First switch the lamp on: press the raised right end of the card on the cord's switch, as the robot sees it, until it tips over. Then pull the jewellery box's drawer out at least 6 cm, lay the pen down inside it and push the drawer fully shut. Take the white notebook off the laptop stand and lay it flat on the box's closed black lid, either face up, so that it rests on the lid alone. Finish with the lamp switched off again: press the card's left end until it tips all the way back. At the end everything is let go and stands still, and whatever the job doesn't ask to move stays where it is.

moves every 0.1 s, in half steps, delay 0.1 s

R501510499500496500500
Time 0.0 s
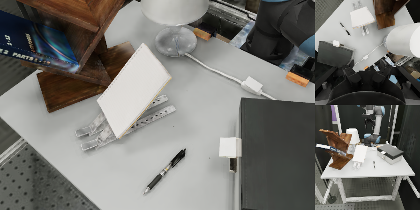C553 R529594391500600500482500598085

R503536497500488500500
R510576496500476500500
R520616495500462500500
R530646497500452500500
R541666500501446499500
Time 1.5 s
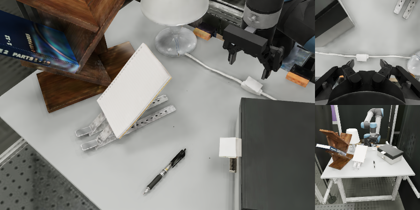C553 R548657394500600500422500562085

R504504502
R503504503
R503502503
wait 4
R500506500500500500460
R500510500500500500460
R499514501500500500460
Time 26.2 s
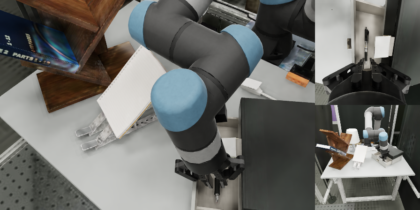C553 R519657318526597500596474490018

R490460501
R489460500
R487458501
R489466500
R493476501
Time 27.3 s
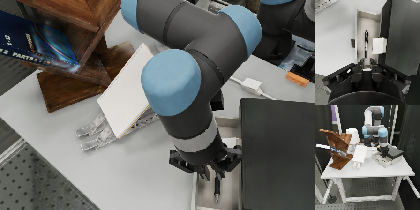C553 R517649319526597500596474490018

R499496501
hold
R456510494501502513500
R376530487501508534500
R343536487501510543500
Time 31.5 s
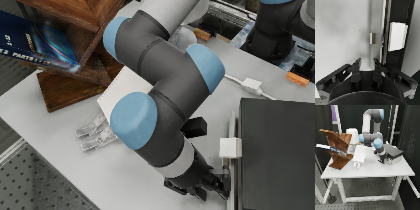C553 R518663314547588493587453487040

R511498498499500496500
R510498499
R510498499
R510500499500500497500
R509498498
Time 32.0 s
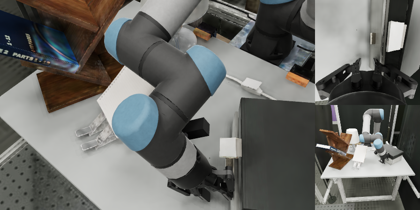C553 R520664313549587493586451487040

R509498498
R507496499500500497500
R507498499
R507498499
R506498497499500499500
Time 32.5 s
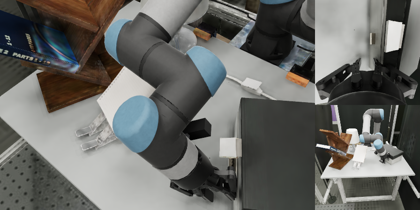C553 R521664313551586493585449487040

R507498499
R509498498499498496500
R508498500
R507498499
R506498500
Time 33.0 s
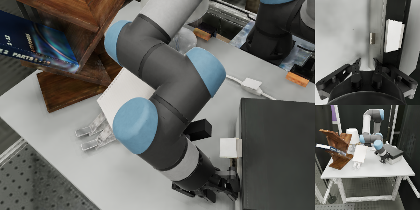C553 R523664313552585493584447488040

R504498499
R504498499
R504498499
R504498499
R504498499
R504498499
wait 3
R500498500499498501500
R496496501497488506500
R487492501494474511500
R479486501491458519500
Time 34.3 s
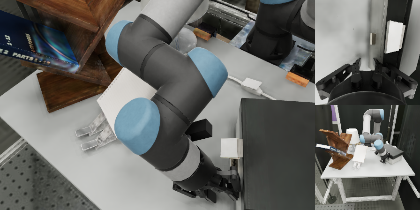C553 R522663313550586495586450495040

R472482499489446524500
R466478499490436528500
R462470497492430527500
R458466495493426528500
R456462494496424525500
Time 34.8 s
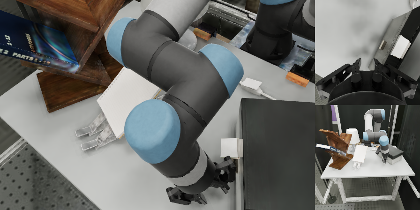C553 R515658313531595509585468542040

R455460493499426525500
R456458491502430523500
R461458490502438520500
R466462490504446516500
R473470492504460510500
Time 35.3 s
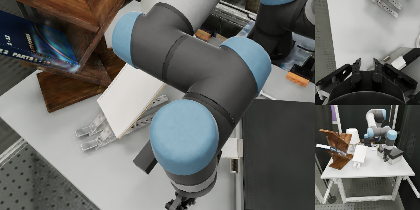C553 R507649311507598519556480580040

R482480495504474507500
R490492498503490503500
R494498500
R496500498
R494500500
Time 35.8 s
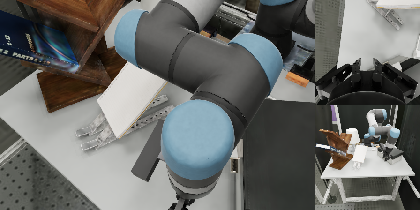C553 R505647311502598522548480586040

R494500500
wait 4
R499500501499502501500
R500500503500506503500
R498500504501510504500
R498498507501512507500
R498500507501514507500
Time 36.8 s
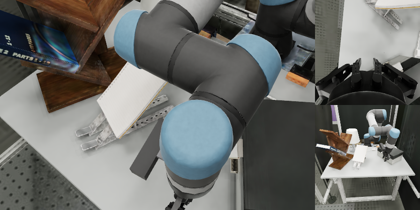C553 R504647311500598522553481583040

R500500508501518510500
R500498508502520511500
R500498511501524513500
R498498513501526513500
R499498514501528516500
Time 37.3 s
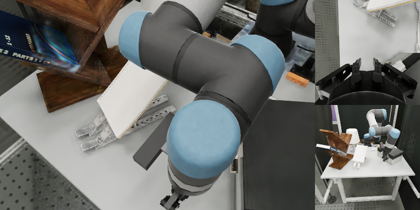C553 R503647313496597524567485573040

R498498515502530517500
R499496517501532518500
R498496518499536520500
R498496518498536521500
R498496518499538523500
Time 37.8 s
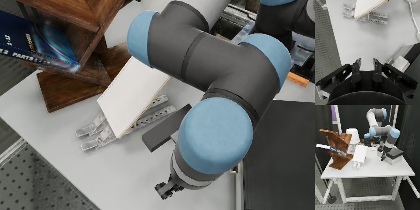C553 R502648317489596527585495552040

R498494518498540524500
R499494520496542525500
R498494521495544527500
R499494523495544527500
R496494522493546528500
